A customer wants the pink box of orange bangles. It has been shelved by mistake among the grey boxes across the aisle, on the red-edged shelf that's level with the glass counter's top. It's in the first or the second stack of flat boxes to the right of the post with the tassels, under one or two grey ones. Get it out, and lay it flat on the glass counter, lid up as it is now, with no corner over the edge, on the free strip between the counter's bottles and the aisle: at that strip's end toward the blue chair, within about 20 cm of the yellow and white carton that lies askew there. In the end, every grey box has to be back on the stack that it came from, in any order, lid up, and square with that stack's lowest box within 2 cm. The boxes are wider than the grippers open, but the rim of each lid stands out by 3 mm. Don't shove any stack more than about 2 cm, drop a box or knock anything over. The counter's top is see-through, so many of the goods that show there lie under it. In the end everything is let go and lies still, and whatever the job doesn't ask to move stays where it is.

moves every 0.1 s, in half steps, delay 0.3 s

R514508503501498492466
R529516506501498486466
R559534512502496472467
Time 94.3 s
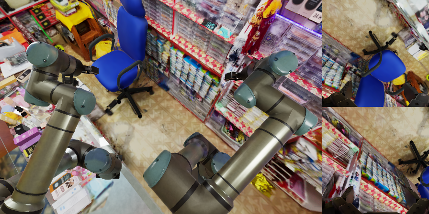C562 R592665376500588548400499502088 L412663383501587549400499504088

R577544514503494462483
R602560520504490450500
R612564522506490445500
R618568523506490443500
R620568521506492443500
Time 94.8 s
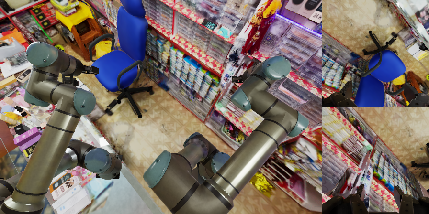C562 R603671378516586549402519499054 L412663383501587549400499504088

R618568523506490441500
R618568521506490441500
R618568521504490442500
R618566521504492444500
R618568523506492443500
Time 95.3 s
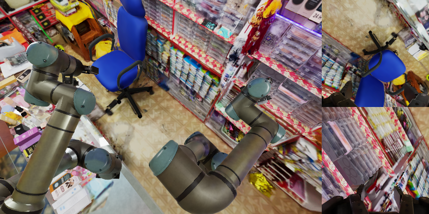C562 R630686384547568556421560494054 L412663383501587549400499504088

R616568523506490443500
R616570521506490441500
R616570521504490442500
R606564520504492448500
R598556519504492454500
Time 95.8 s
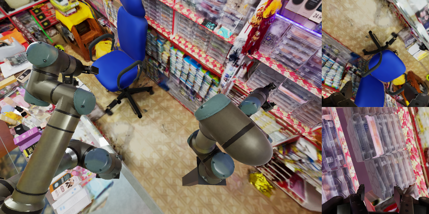C562 R656700389568538563457590493054 L412663383501587549400499504088

R569538513503494466500
R549528508502496476500
R520512504501498490500
R510506503
R502500500
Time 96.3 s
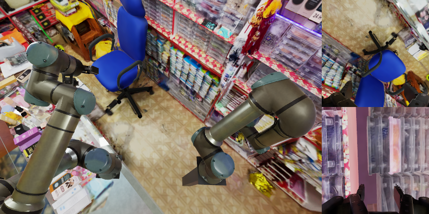C562 R677713393573510568492600494054 L412663383501587549400499504088

hold
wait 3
R520498498
R540500499
R576500496
R598504497
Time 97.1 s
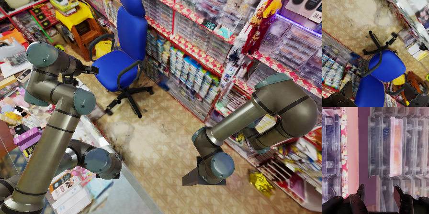C562 R679714393573507568495600494054 L412663383501587549400499504088

R614504495
R612506497
R597504507
R583504516
R554504522
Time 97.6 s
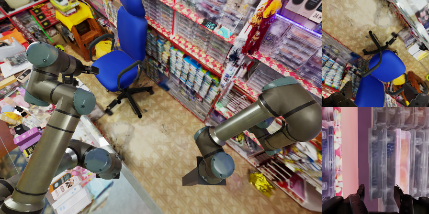C562 R698714393573507568495600495054 L412663383501587549400499504088

R538506521
R515506515498500500460
R507504508500500500460
R498504502500500500460
R498502500500500500460
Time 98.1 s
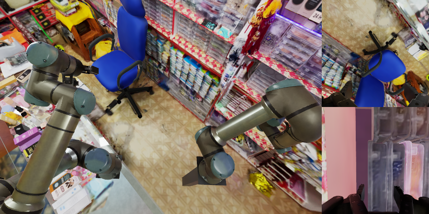C562 R713714396573507568496600495054 L412663383501587549400499504088

R500504502500500500460
R500504502500500500460
R494498496
R487492489
R474492476
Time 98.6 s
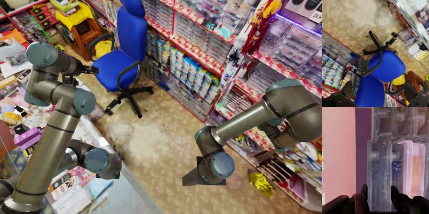C562 R714714397573507568496600494042 L412663383501587549400499504088

R465494465
R463496465
R470496468
R483498483
R493500490
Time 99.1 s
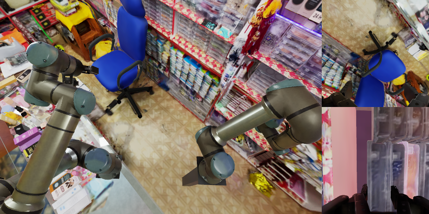C562 R709713392573507568495600494042 L412663383501587549400499504088

R500500498500500500539
R498502498500500500539
R498508498502500498539
R498512498504500496532
R500518498506500494519
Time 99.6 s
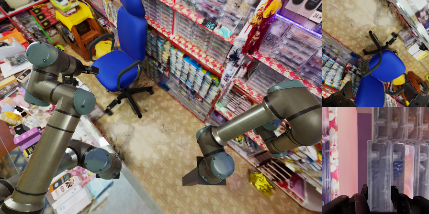C562 R706713389573507568496600495045 L412663383501587549400499504088

R502518498508500493506
R515516511506500494500
R526510522
R530504530
R526502526
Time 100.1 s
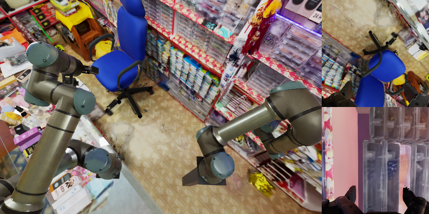C562 R706716389573502569499600498081 L412663383501587549400499504088

R517502515500500500460
R508502505500500500460
R502502500500500500460
R500500500500500500460
R500500500500500500460
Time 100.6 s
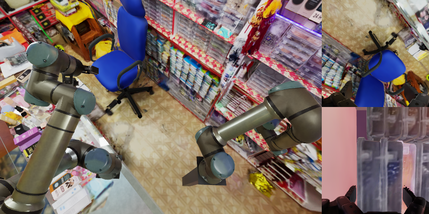C562 R711717394573500569501600499074 L412663383501587549400499504088

R500500500500500500460
R496494496
R493488492
R481478481
R472468472
R466460469
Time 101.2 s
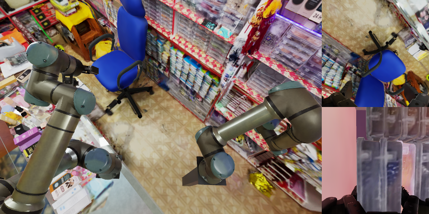C562 R711717394573501569500600499067 L412663383501587549400499504088

R468458470
R475464484
R481470493
R472482522
R455490544
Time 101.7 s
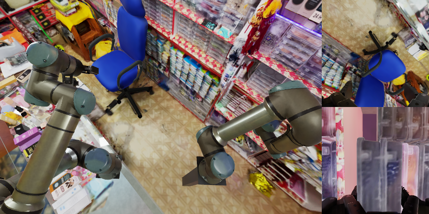C562 R705711388573501569500600499067 L412663383501587549400499504088

R431496571
R422494580
R411494591
R411494593
R416496589
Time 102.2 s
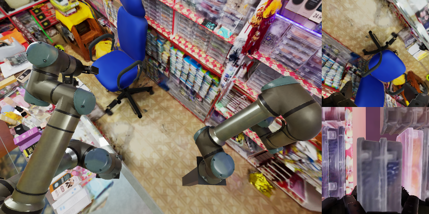C562 R695708396573501569500600499067 L412663383501587549400499504088

R424498582
R444504560
R457506543
R481508519
R491504509
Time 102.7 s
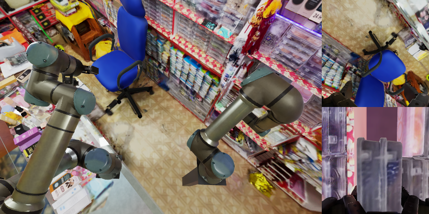C562 R677708416573501569500600499067 L412663383501587549400499504088

hold
hold
hold
hold
R506498506
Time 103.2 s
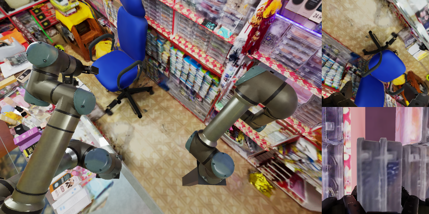C562 R673710420573501569500600499067 L412663383501587549400499504088

R513500513
R524500522
R528500526
R526500526
R524502522
R515504513
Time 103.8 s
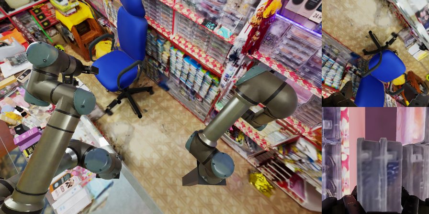C562 R676710423573500569501600499067 L412663383501587549400499504088

R509506507
R502506502
R500504502
R500504500
R500504500
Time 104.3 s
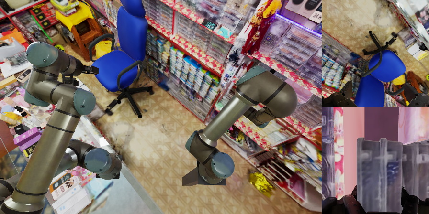C562 R680710426573500569501600499067 L412663383501587549400499504088

R500504500
R500504500
R500504500
R500504500
R500504500500500500514
R498502500500500500507
R498500498500500500507
R496498496
R489496491
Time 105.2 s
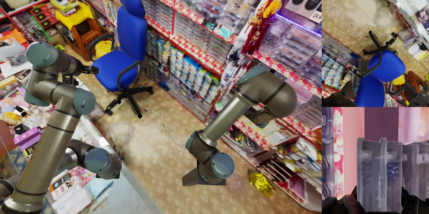C562 R680710426573500569501600499069 L412663383501587549400499504088

R487496489
R483496485
R483496483
R474494474
R468494468
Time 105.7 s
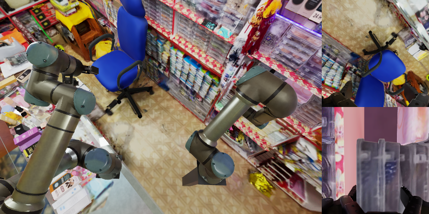C562 R678710425573500569501600499074 L412663383501587549400499504088

R491494440
R522496418
R563510403498500502500
R579526408
R594546415496500504460
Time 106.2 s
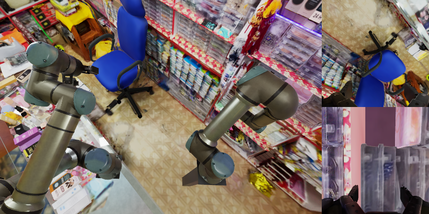C562 R674710416573500569501600499074 L412663383501587549400499504088

R594560421496500504460
R587562429494500506460
R581558436496500504464
R560542451496500504480
R545532464498500502488
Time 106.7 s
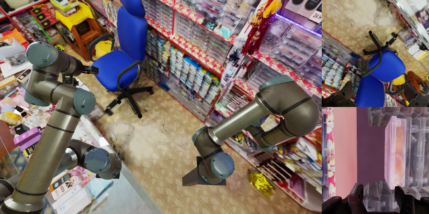C562 R695720395572505569497600496041 L412663383501587549400499504088

R519514485
R510506493
hold
hold
R511498511
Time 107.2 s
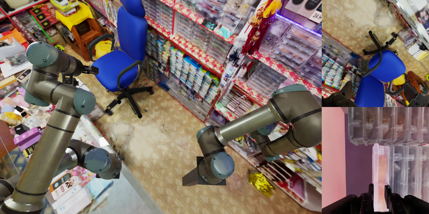C562 R704727387572507569495600494021 L412663383501587549400499504088

R522498522
R535498535
R541502541
R535502533
R524502524
R509502511500500500478
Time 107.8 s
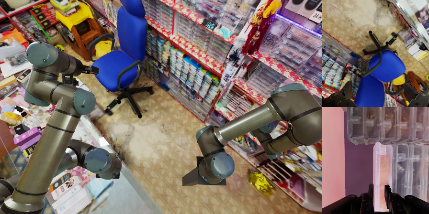C562 R709726392572507569496600494021 L412663383501587549400499504088

R504502506500500500478
R500502502500500500479
R500500500500500500491
R500500500500500500491
R500500500500500500491
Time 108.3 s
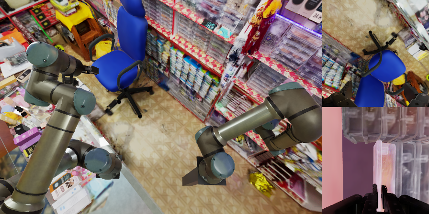C562 R713726396572507569496600494009 L412663383501587549400499504088

R496496496
R489492491
R476492478
R465492467
R465494465
R470494470
R483498483
R491498493
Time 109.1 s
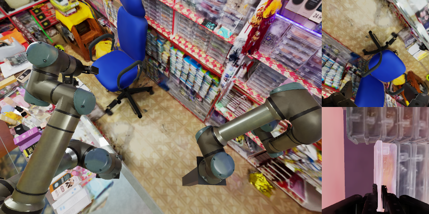C562 R708726392572507569495600494009 L412663383501587549400499504088

R500500498500500500540
R500502498500500500540
R498510498502500498540
R498518498506500494530
R506522506507500491517
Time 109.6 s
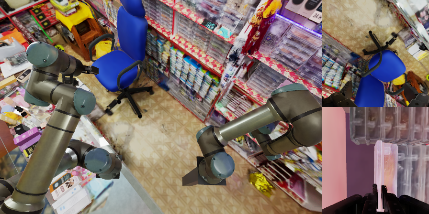C562 R705726389572507569496600494015 L412663383501587549400499504088

R515520511507500491500
R526512522504500496500
R530506530
R522500522500500500460
R509500511500500500460
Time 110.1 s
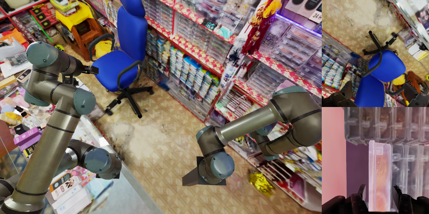C562 R707730390573500569501600499050 L412663383501587549400499504088

R500500500500500500460
R500500500500500500464
R500500500500500500464
R500500500500500500464
R489492491
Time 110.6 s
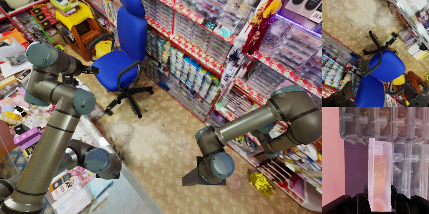C562 R710730393573500569501600499036 L412663383501587549400499504088

R479484482
R450484454
R431486433
R411492412
R407490411
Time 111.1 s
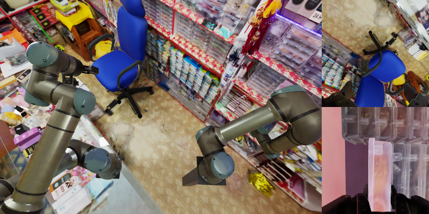C562 R707729391573501569500600498036 L412663383501587549400499504088

R399492411
R395492418
R388490476502498500490
R382486535502496502490
R381482591502492502490 L508506503496504496472
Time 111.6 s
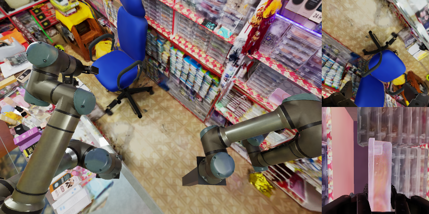C562 R684727370573500569501600499036 L412663383501587549400499504088

R385484601500492502490 L517512507491508493472
R384480605500488500490 L533524516483516483473
R377480598500486498490 L544530521476522478488
R368478586502482498490 L554538526470528472500
R362478579502480498490 L558540526470530472500
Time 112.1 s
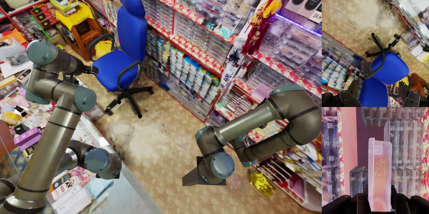C562 R661724384569501572499600499036 L414664384505589546400502507065

R355478567502478500490 L560544526470530470500
R350478562500474500490 L560542526468530470500
R348478554500472500490 L560542526468530470500
R345480552500472500490 L560540526468532472500
R343480544502472500490 L560542526470530472500
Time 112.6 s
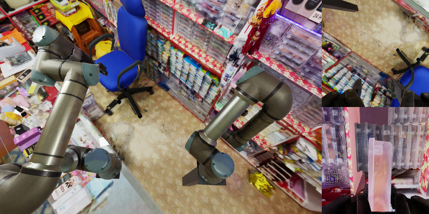C562 R630720402558501582500600500036 L426673389533592521407527525060

R342480538502470500490 L558540526468530470500
R339480522502468500490 L558542526468530470500
R339480514500466500490 L558540528468532470500
R337482498502466500490 L558542528468530470500
R337484488502464500490 L560540528468530470500
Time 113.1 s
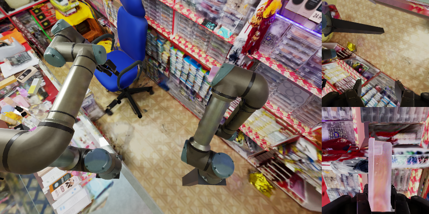C562 R594717413537501593499600499036 L440683395554583487424555535060

R337486472502464500490 L560542526468530470500
R341486464500464500490 L560540526470532470500
R344486452500462500490 L558542528470532470500
R345488444500462500490 L558540528470530470500
R349488435502462500490 L558540528468530470500
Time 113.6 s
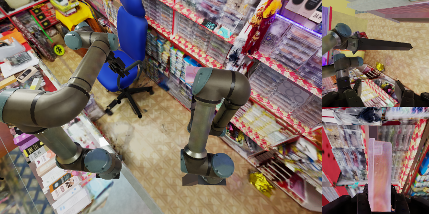C562 R553713410507500600500600500036 L455693401564558450452581533060

R348488431502462500490 L558540526468530470500
R352488429502464500490 L558542528468532470500
R352490427500462500490 L558542528468532470500
R365490434500466500490 L554540526470530472500
R379490443500470500490 L548536524472526476500
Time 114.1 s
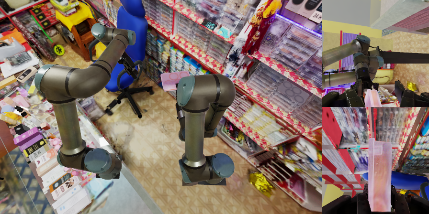C562 R522712398480500598500600500036 L467701406560530426477595520060

R413490459502478500490 L535528517481520481500
R440492470502484500490 L527520514485514487500
R473496488502492500490 L512510505493506492500
R488496495 L506504504
L500502498
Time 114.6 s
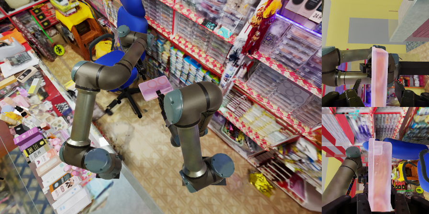C562 R495710385458501591500600499036 L477709412546503411498600502060

hold
hold
hold
hold
hold
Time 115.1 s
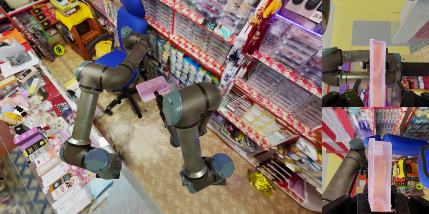C562 R493710384455501590500600499036 L479710412544500410500600500060

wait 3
R489500515
R478498532
R468498551
R468498555
R472500552
